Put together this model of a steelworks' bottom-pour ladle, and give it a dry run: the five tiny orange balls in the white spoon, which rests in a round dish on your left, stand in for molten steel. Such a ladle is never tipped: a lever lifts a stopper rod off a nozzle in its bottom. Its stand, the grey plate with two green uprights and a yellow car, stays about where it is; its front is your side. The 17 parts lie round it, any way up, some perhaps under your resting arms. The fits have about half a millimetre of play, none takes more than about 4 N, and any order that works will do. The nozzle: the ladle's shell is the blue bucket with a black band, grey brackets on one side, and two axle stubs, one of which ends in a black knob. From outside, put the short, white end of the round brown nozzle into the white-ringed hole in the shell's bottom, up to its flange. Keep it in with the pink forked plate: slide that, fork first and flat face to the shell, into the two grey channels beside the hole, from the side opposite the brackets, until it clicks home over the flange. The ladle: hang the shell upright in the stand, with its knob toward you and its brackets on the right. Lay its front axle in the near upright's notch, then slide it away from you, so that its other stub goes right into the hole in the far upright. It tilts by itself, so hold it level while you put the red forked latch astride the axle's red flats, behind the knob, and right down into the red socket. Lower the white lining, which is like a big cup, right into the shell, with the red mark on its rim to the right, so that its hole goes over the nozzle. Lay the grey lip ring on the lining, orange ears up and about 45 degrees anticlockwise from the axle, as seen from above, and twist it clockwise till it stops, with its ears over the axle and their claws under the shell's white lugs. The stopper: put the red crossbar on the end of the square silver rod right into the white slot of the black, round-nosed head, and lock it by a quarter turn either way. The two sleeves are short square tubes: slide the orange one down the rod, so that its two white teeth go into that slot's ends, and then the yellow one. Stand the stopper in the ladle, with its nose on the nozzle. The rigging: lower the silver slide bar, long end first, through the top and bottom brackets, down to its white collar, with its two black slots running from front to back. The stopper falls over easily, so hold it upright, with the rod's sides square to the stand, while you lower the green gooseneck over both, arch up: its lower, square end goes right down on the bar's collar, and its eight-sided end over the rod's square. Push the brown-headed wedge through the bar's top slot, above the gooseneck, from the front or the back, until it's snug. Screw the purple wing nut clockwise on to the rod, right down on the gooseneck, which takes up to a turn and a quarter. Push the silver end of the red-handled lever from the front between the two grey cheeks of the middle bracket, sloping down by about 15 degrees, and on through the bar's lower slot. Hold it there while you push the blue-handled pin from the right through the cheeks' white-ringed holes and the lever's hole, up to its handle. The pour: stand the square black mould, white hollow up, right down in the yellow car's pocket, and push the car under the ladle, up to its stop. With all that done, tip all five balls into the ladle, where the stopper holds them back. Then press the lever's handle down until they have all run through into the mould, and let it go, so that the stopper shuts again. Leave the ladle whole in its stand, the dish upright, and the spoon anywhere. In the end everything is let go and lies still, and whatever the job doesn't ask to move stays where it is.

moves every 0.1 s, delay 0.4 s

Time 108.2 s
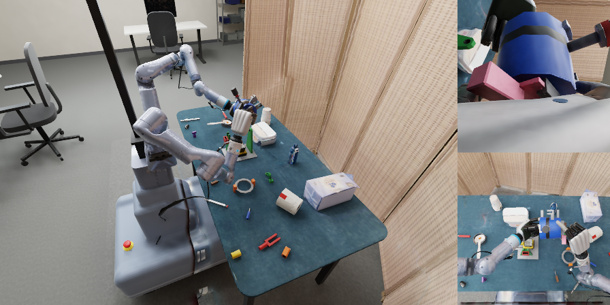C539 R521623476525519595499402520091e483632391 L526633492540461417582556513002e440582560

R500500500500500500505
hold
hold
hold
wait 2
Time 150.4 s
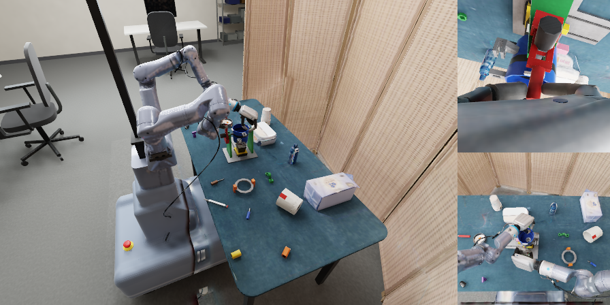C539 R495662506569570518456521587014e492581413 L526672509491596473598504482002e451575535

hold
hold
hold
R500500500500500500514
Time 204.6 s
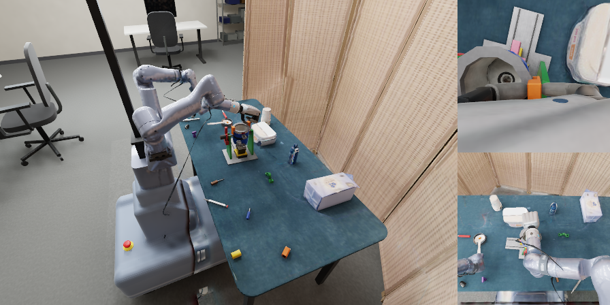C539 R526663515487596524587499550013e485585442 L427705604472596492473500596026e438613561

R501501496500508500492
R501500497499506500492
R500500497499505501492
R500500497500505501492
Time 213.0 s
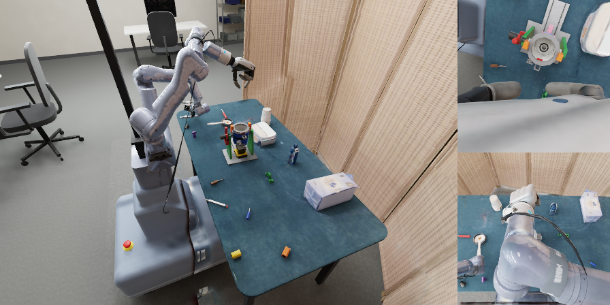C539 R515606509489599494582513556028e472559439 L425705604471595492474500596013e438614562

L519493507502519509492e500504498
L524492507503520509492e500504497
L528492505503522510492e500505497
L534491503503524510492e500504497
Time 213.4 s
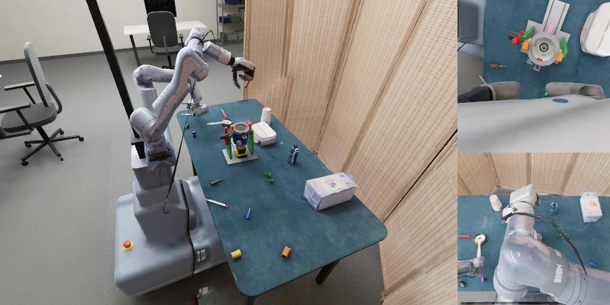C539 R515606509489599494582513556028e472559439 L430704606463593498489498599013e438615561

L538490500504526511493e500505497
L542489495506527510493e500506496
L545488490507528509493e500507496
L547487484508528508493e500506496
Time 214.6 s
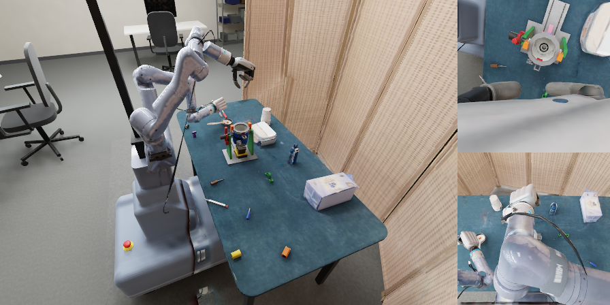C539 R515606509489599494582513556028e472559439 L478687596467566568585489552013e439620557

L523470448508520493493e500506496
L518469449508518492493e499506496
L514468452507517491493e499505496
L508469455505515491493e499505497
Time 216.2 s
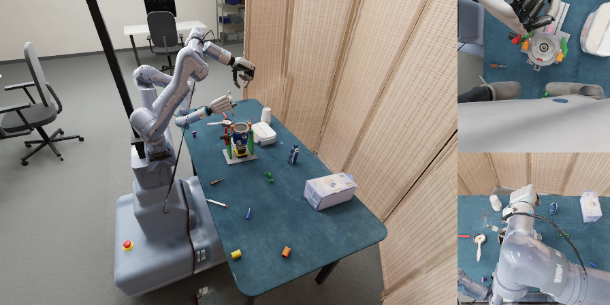C539 R515606509489599494582513556028e472559439 L502646537548529583583454469013e438627552

hold
L505493487505505498493
L510487475510510497493
L513485469513513497493e503491504
L512486471513512497493e502490507
L512488472513512498493
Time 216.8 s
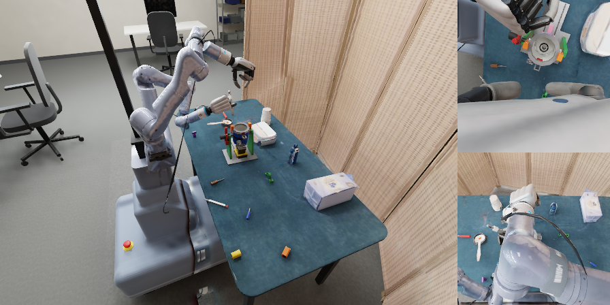C539 R515606509489599494582513556028e472559439 L502645536549528582582454467013e439626552

L512488470514512498493
L507492482508507498493
L506494484507505499493
L508494482509506499493
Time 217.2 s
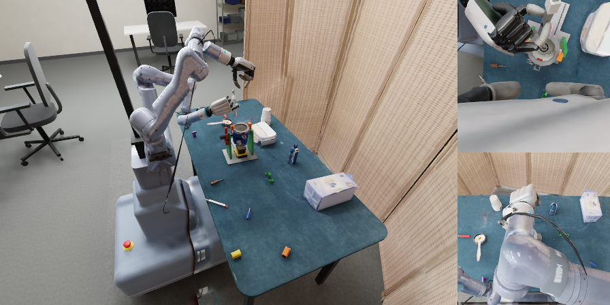C539 R515606509489599494582513556028e472559439 L507639524564513576573458446013e441623553

L508494481509507499493
L505497490505504499493
L503497492504503499493
L504497491505503500493
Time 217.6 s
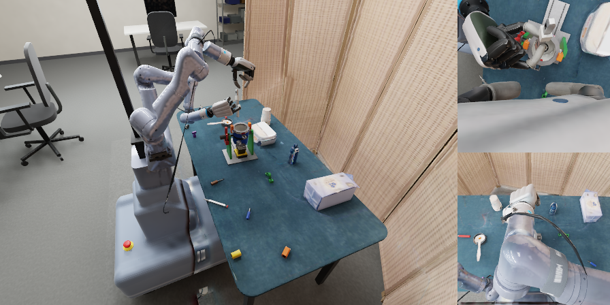C539 R515606509489599494582513556028e472559439 L510636516572501570566465433013e444617552

L504497490505504500493
L503498492504503500493
L502498493503502500493
L503498493503502500493
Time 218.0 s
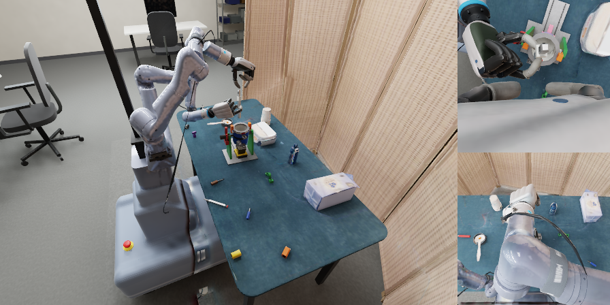C539 R515606509489599494582513556028e472559439 L513634511576495565561471426013e446614551

L503498493503502500493
L503498494503502500493
L501499497
hold
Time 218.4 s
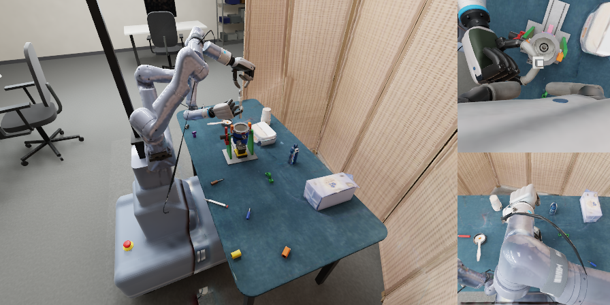C539 R515606509489599494582513556028e472559439 L514633508579492561558474423013e447611551

hold
hold
hold
R500510500499501501500
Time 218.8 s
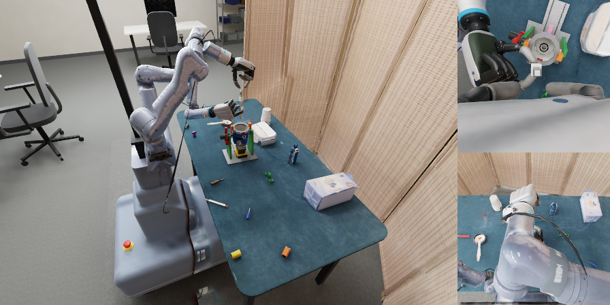C539 R515606509489599494582513556028e473560439 L515632506580490559556477421013e447609550

R500521500498502502500
R499526499
R498522498
R499517498
R499513499
R499511500
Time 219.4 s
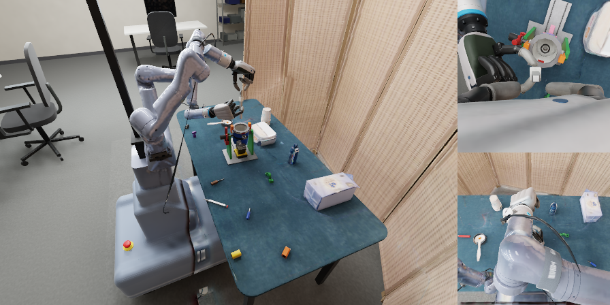C539 R515611509487599493583515554028e473561440 L515632506580490559556477421013e447609550

R499510500
R499509500
R500506500
R500506500
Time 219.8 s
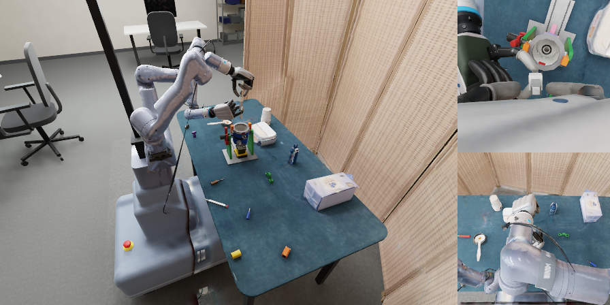C539 R514618509487599493583515554028e475563440 L515633506580490559556477421013e447609550

R499507500
R499508500
R500505500
hold
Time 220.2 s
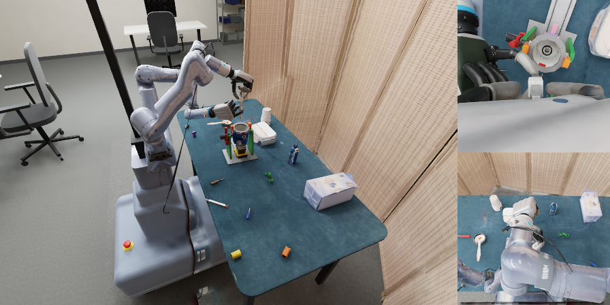C539 R514621508487599493583515554028e476564440 L515633506580490559556477421013e447609550

R500500501500499500487
R500501501500499500487
R500500500
hold
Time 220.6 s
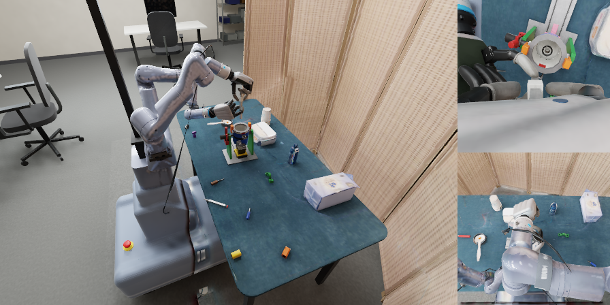C539 R514623508487599493583515554028e477565440 L515633506580490559556477421013e447609550

hold
hold
R499500500500500500495
R499500500500500500495
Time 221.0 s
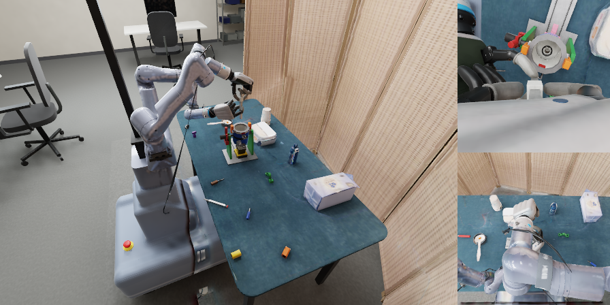C539 R514623508487599492582515555022e477565440 L515633506580490559556477421013e447609550

hold
hold
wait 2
R500500500501500500486
R500500500500500500486
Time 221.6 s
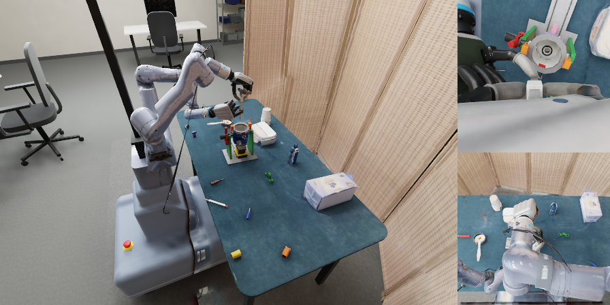C539 R514623508487599492582515555017e477565440 L515632506580490559556477420013e447609550

R500500501500500500490
R500500501500500500490
R500500500500500500490
hold
hold
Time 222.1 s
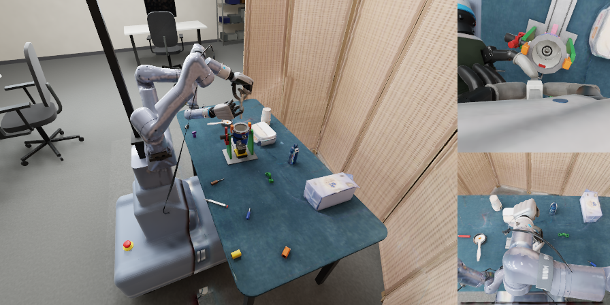C539 R514623508487599493582515555015e477565440 L515632506580490559556477420013e447609550

hold
hold
L501501500500500500514
L501501500500500500507
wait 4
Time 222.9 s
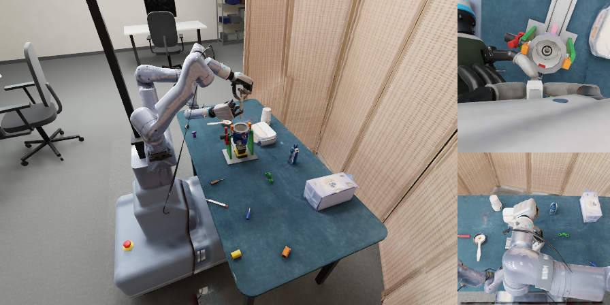C539 R514623508487599493582515555015e477565440 L515632506580490559556477420013e447609550

hold
hold
L500501500500500500511
L500501500500500500511
L500500500500500500506
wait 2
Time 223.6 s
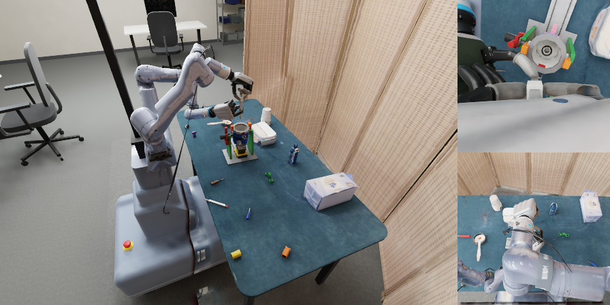C539 R514623508487599493582515555015e477565440 L515632506580490559556477420014e447609550

hold
L493501495
L486501490
L475507491498500501500
L468511496497499502500
L478509498498500502500
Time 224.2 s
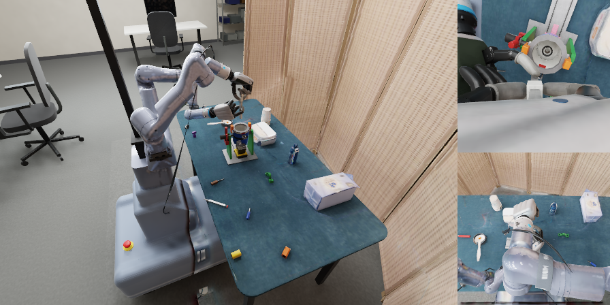C539 R514623508487599493582515555015e477565440 L514633506580490559556477421017e447610550

L483511508497499503506
L481515519496497504506
L478518522495497505505
L486511514497498503500
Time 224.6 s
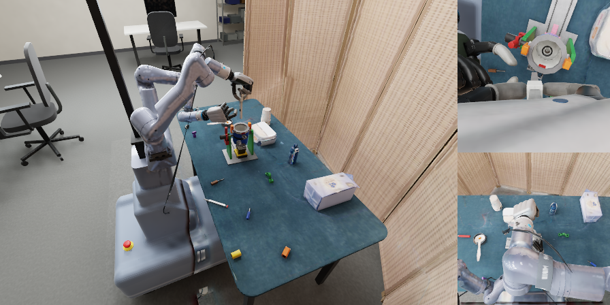C539 R514623508487599493582515555015e477565440 L505636503579492560557477421017e446615549

R503505491503504499490 L485511514497498503506
R506510481506508499490 L480515519496497504506
R509512473506510498490 L477518522495496506500e477516519
R507507482503506498490 L485511514497497504500e480511517
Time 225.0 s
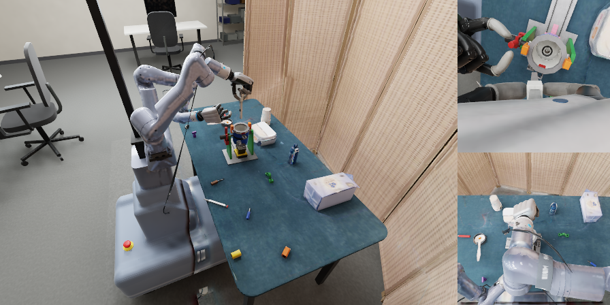C539 R514623508487599493582515555015e477565439 L498641509578499563561476424020e442620553

R506508484503505499490 L486511514497497503505
R506511483507508499490 L481515518496496504505
R507514478507510498490 L477518521495495505500
R505508486504505498490 L485511513496497503500e478509513
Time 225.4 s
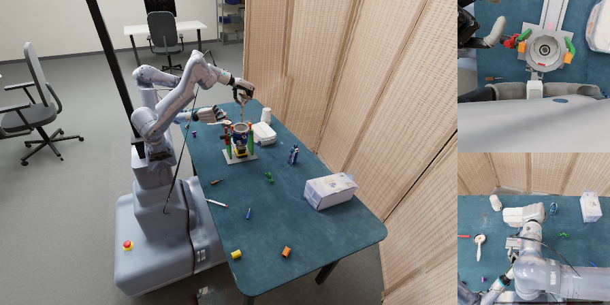C539 R516626502488599502588510547015e480565435 L490647516575507566566476428023e436625557

R504510490504504499490 L485511513497497503506e475509514
R504514492508507500490 L481515518496496504506
R504519488508508500490 L477519521496495505500
R502512492504505500490 L485511515497496503500
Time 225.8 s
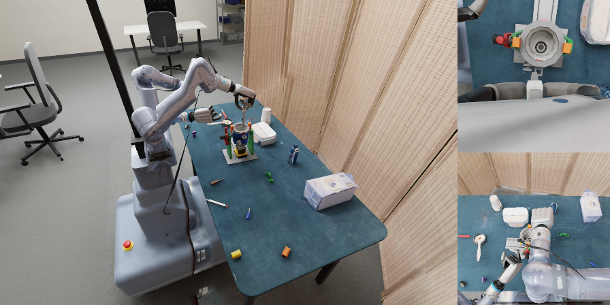C539 R518631496490599513592505538015e482567432 L483653523570515569571476433025e429629561

R501512495501502500490 L485511513497496503505e476505509
R501515499 L480515517496495504505e469506511
R501519498501501500490 L477519521496494506500
R500511498 L485512513497496504500
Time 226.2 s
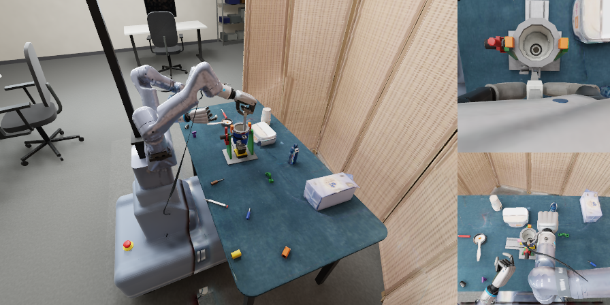C539 R519636493491597524595501530015e485570431 L475659529565523572576477439028e419633565

R500504498 L485511514497496503506
L480515518496495504506e473501507
L476518521496494505500e468500508
L485511513498497503500
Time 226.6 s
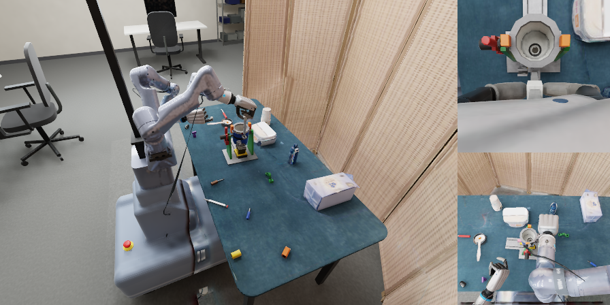C539 R519641492492596527596500529015e486573431 L467666535559531575581478446030e409635568

L485511513497497503505
L480516517496495504505
L476519521496494505500
L484512514498496504500e478496504
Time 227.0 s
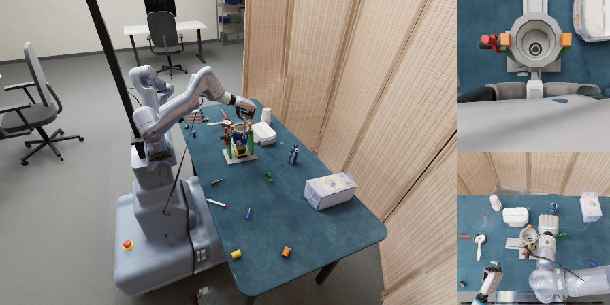C539 R519642492492596527596500529015e486574432 L460672542552539576586480452033e400636570

L484511515498496504500e477495504
L480516517496495505500
L476519520496495505500
L484512514498496503500
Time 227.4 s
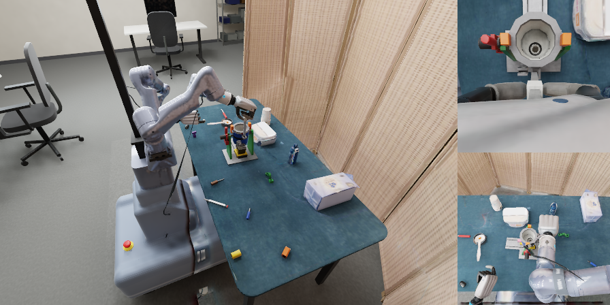C539 R519642492492596527596500528015e486574432 L452678548545547576589482459034e394636570

L485511514499496504500
L480516516496495505500e481494501
L476520521496494506500e478494501
L485512514498497503500
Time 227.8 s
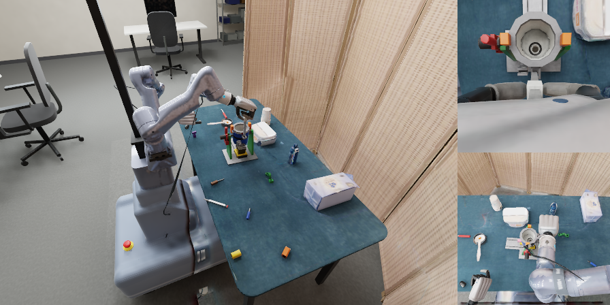C539 R519642492492596526596500528015e486574432 L444684554537554576593486465034e386634571

L485513514498497503500
L480518516497495505500
L478520519497495506500
L485514513498497504500
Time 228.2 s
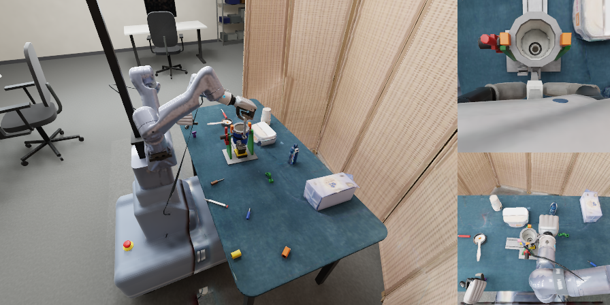C539 R519642492492596526596500528015e486574432 L436691560528561574596490472034e380633571

L488511511499497503500
L488512509498497503500
L489511509499498503500
L491509507499499502500
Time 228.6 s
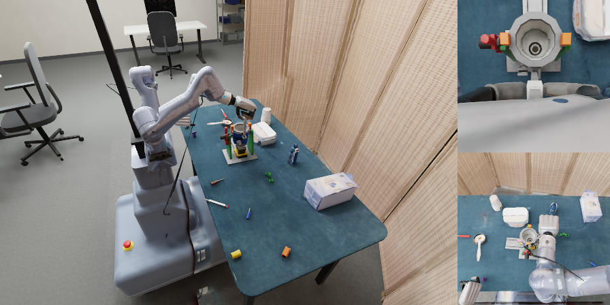C539 R519642492492596526596500528015e486574432 L429698565520566572597494478035e377632571

L493507506499499502500
L494506505
L495505505500499501500
L495505505500498502500
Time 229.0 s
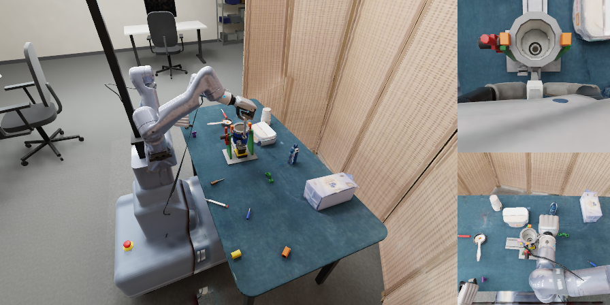C539 R519642492492596526596500528015e486574432 L424702569515569571598497482035e375632570

L495505504
L495504504499499501500
L497503503
L499501501
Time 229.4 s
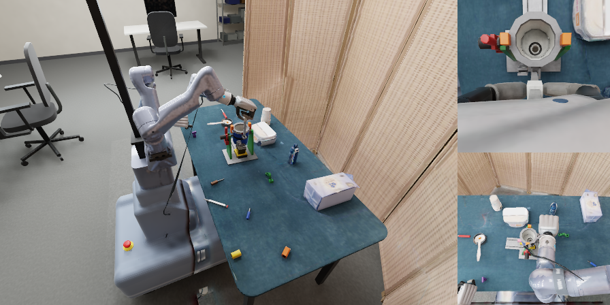C539 R519642492492596526596500528015e486574432 L422704570513570571599499483035e374632570

hold
hold
hold
R500503499500499499490
